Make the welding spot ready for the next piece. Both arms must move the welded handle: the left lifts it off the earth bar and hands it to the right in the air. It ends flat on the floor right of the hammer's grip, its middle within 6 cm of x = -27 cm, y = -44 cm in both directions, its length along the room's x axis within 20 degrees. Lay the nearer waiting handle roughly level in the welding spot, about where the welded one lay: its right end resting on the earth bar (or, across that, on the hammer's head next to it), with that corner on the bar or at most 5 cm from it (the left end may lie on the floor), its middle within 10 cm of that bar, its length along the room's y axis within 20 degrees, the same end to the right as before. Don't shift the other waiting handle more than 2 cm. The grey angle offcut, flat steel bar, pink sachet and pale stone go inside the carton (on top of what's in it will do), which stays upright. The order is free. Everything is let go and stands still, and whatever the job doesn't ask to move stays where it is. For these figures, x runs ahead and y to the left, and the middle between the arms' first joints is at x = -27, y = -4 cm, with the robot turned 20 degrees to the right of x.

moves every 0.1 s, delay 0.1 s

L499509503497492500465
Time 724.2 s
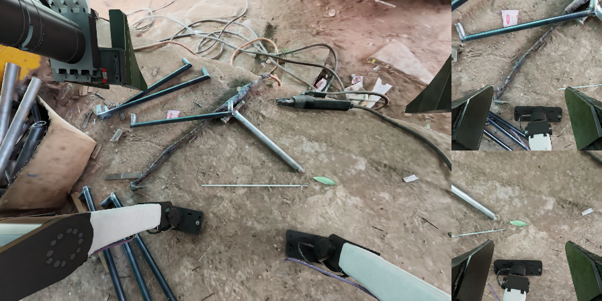C571 R575561286508587549599500483087 L439561308508588547599500484087

L497518506494484501465
L497526508491478500478
L495529511490474501500
L494528512490472500500
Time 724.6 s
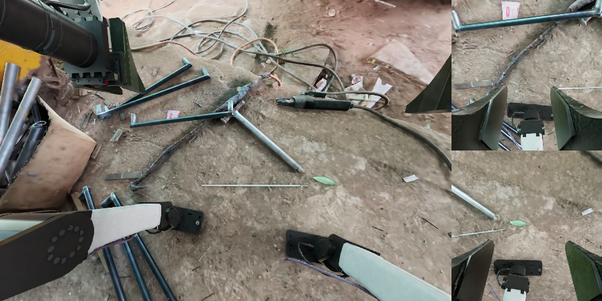C571 R575561286508587549599500483087 L439566309503591541600499496052

L493527512491470500500
L494527510491470499500
L494528509491470499500
L495528509491470499500
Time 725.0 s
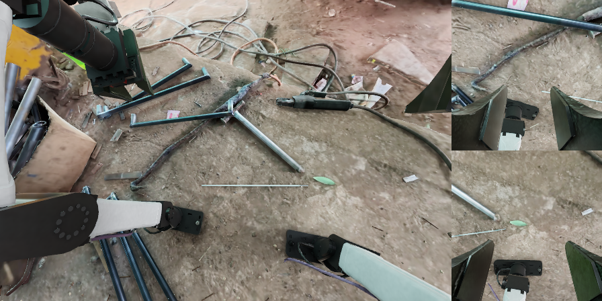C571 R575561286508587549599500483087 L438575312494595530598499522052

L494529509491470498500
L494529508491470497500
L494529507491470497500
L493529507491470496500
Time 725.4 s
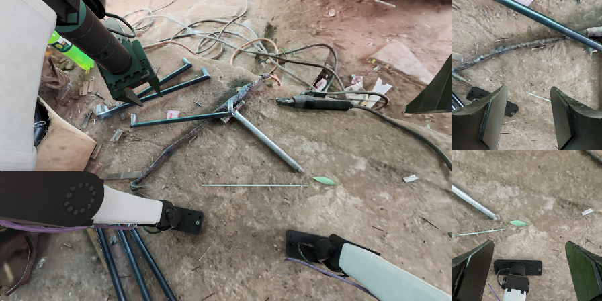C571 R575561286508587549599500483087 L439584315491598519589499546052

L492530507490469495500
L493530506491469494500
L495530505491470493500
L497530505491470492500
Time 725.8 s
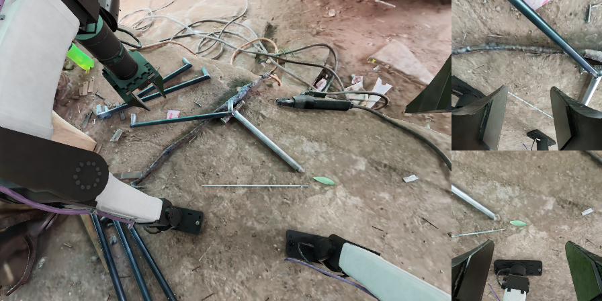C571 R575561286508587549599500483087 L436593318491599508572501569052

L499529506492471491500
L501530506492470489500
L502530505493470488500
L502529506494470487500
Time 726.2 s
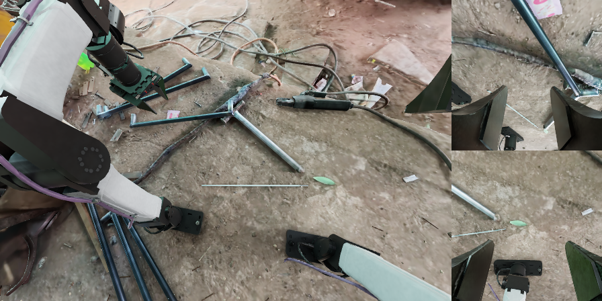C571 R575561286508587549599500483087 L435601321496600501551502586052

L502529507494471487500
L503527507495473487500
L504525506496475488500
L505520504496478489500
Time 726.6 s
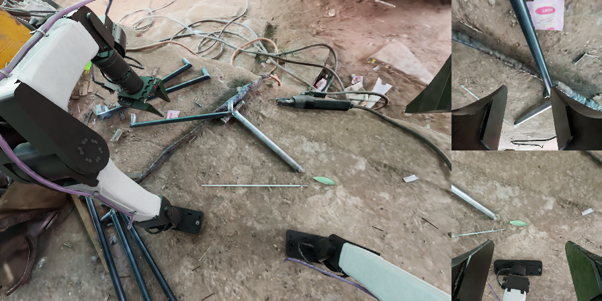C571 R575561286508587549599500483087 L434610323506600497527501596052

L505513503497484491500
L504511502497487492500
L504511500497489492500
L503512499496489492500
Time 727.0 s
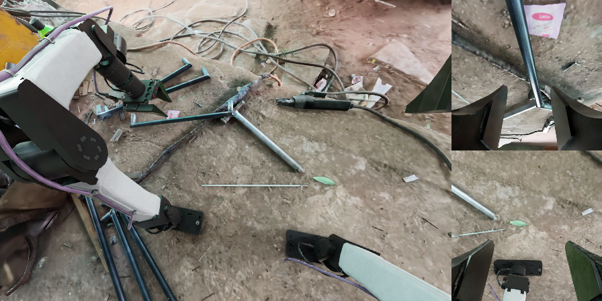C571 R575561286508587549599500483087 L434614326512599499513499599052

L503513498496488492500
L503513498496488493500
L503513498496489493500
L503508498496491494500
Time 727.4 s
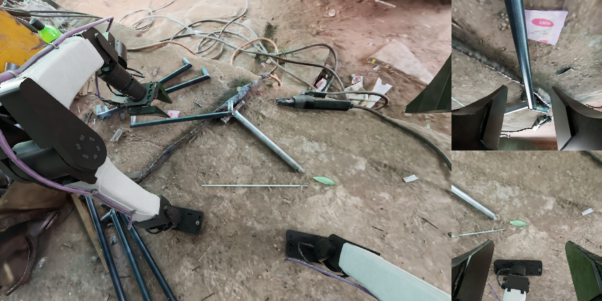C571 R575561286508587549599500483087 L434617326515599500504499600052

L503506497496494494500
L503505495496495495500
L504504494496497495500
L504504493495497495500
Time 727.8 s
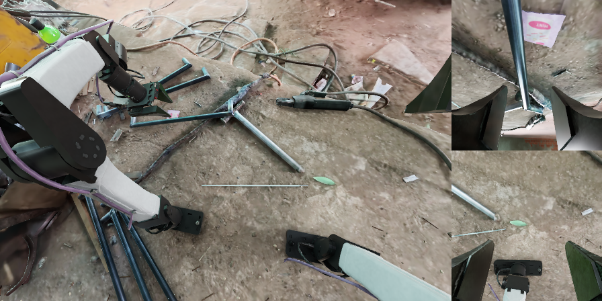C571 R575561286508587549599500483087 L434618327517599502500498600052

L503503493495497496500
L503503493495498496500
L503502493496498497500
L503500493497499498500
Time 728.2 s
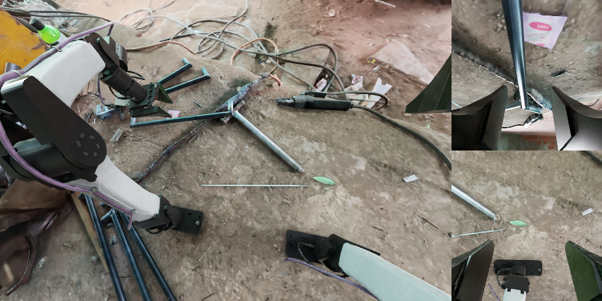C571 R575561286508587549599500483087 L434619328519598501498499600052

L502500493497500499500
L501499494
L501499496
L500499498
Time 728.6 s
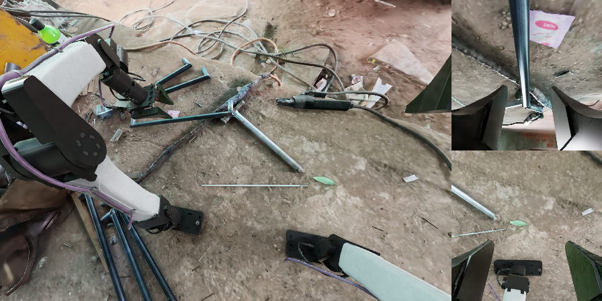C571 R575561286508587549599500483087 L435619326521598499497502600052

hold
hold
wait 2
L499511499501500502500
L499520497501499503500
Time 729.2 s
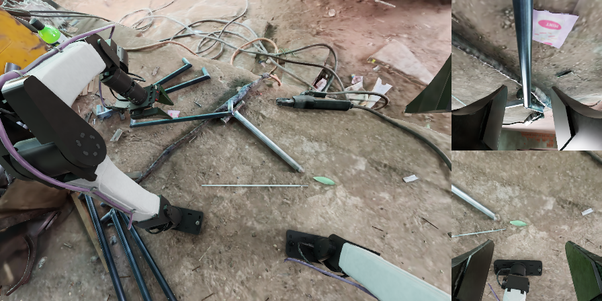C571 R575561286508587549599500483087 L435619325521598498497503600052

L499526498501499504500
L496516506505499505500
L495512513507499505500
L495512514507500505500
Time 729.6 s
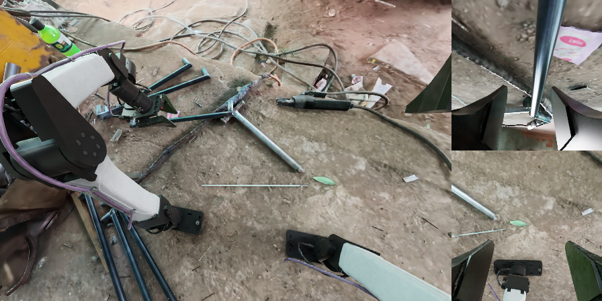C571 R575561286508587549599500483087 L436626321522597493497508600052

L496513513506500504500
L496513512505500504500
L495513511505500504500
L496514510504500504500
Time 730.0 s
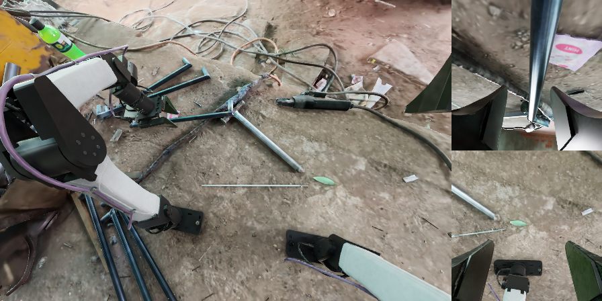C571 R575561286508587549599500483087 L436628322521598495496506600052

L496515509504500504500
L496515510503500504500
L496513510503500504500
L496510510503500504500
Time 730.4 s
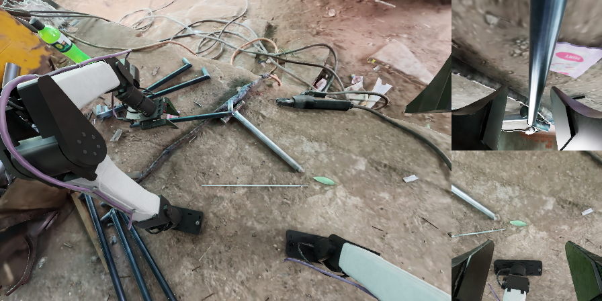C571 R575561286508587549599500483087 L436631322521598496496505600052

L496507509503500504500
L496506508503500504500
L496506508503500504500
L496505506502500503500
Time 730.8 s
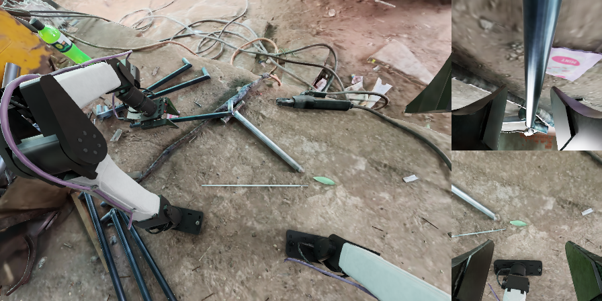C571 R575561286508587549599500483087 L435632323521598497496504600052

L497504504
L499502502
hold
hold
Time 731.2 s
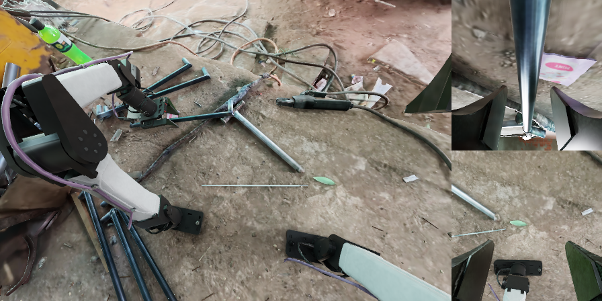C571 R575561286508587549599500483087 L434633324518598499495502600052

hold
hold
R500500500500500500468 L501500500500500500460
R500500500500500500468 L501500500500500500460
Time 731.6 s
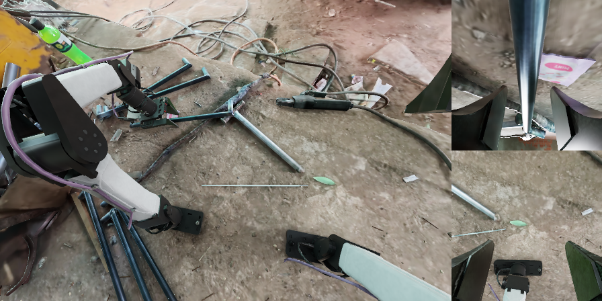C571 R575561286508587549599500483081 L434633324518598499495502600045

R500500500500500500480 L501500500500500500463
L500500500500500500482
L500500500500500500482
L500500500500500500482
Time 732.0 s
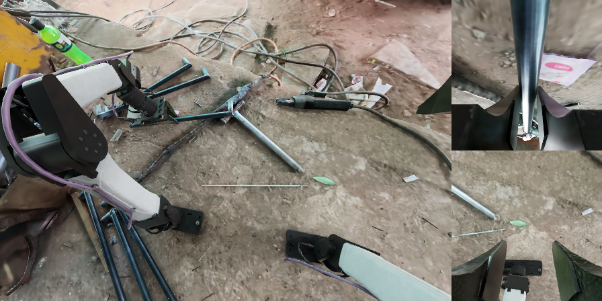C571 R575561286508587549599500483055 L434633324518598499495502600019

hold
R492503504497507502500 L502487500
R484507507494514503500 L503475500
R479510510493519504500 L507461500
R481509508494523504500 L510447501
R488504503495523503500 L510444502
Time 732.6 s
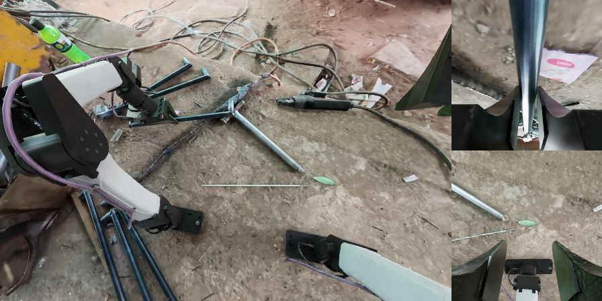C571 R570564290508589544597503476055 L435631324516599496496504600019

R489502501497523503500 L519443498504501499490
R488502502497522504500 L528443493504501499490
R486504502497521504500 L535441491505502499490
R486505503497521505500 L540445493507502498490
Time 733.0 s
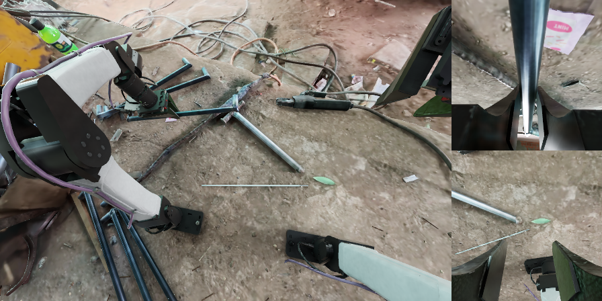C571 R565566292512591540591506458055 L440623324515599495498505600019

R486505503498521505500 L542451493508501498490
R486504503498521506500 L543457492508501498490
R485505503498520506500 L545463492507501498490
R485506503496520507500 L545468490507500498490
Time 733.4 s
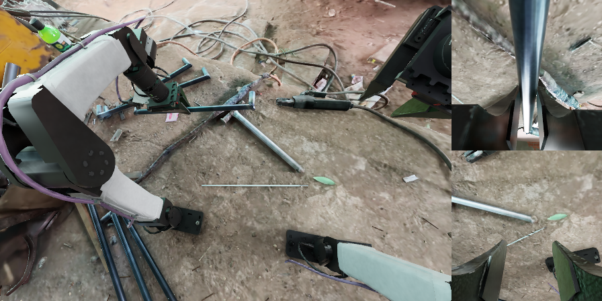C571 R560568295513592537582511443055 L454615324514599499503500600019

R485507503495519507500 L544472490507500498490
R485507503495519508500 L543473490507500498490
R485505503495519508500 L543474494509500498490
R484503503496518508500 L543474497510499498490
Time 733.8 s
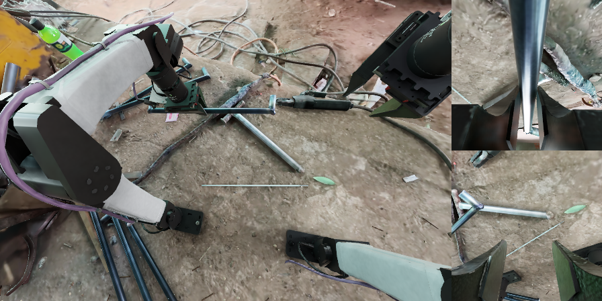C571 R556571298511594532570516430055 L469613320512599500508499600019

R487501500496514506500 L529475501510498497490
R486502499496513507500 L529474503510498496490
R484503500496514508500 L533474504511499496490
R481504502496515510500 L541474504512500496490
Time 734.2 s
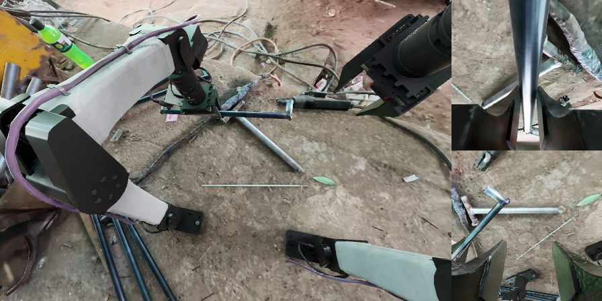C571 R553573300510595529559518421055 L480613317510599500510499600019

R484503500496511508500 L535473505512500495490
R483503500496512509500 L536473508512500494490
R482503501496513509500 L538473511512499494490
R479505502496515511500 L545473512513500494490
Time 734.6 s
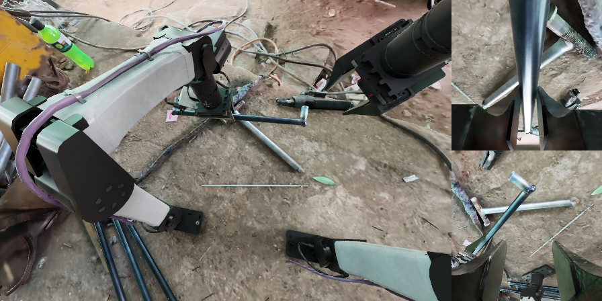C571 R549574301507596527548521415055 L490613314509600503513496599019

R484505501496511508500 L538473513512500493490
R481507503495514510500 L525477514509499493490
R476510505495517512500 L511480516507497494490
R471514507494521515500 L506481517506497494490
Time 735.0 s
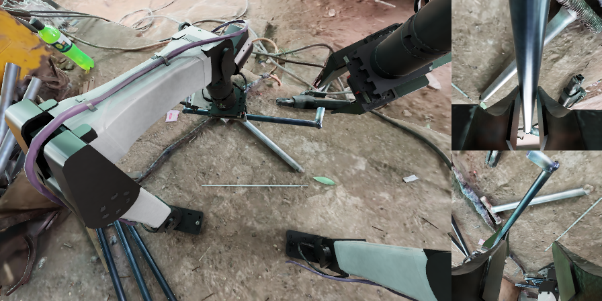C571 R545575303503597526535523409055 L499611312510599507516491598019

R468516509494523516500 L506480517507498494490
R466517513493524515500 L506479517507498494490
R464518517493525515500 L505482514506499495490
R461521518493523513500 L504487509504499496490
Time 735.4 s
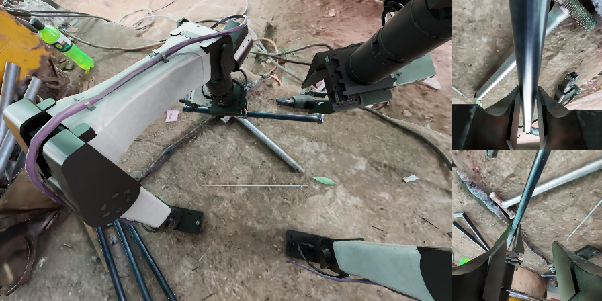C571 R537579305495598522514522403055 L500609315511599510514489598019

R460524518494521511500 L502492504503500497490
R462523517495518508500 L502495501
R464526517496513506500 L502495501
R467530517497509504500 L501496500
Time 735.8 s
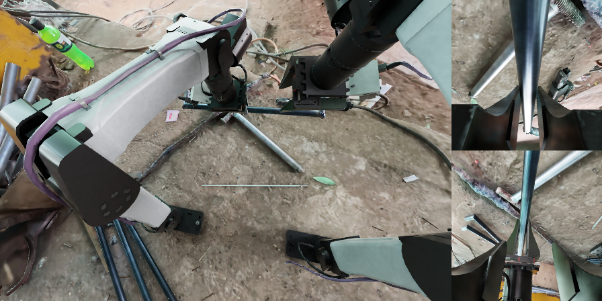C571 R525586310490598519496518402055 L500608316513598512513486598019

R470532516497506503500 L500496499
R478526512498504502500 L500496499
R486524510499504501500 L500497498
R492523506499503501500 L500497498
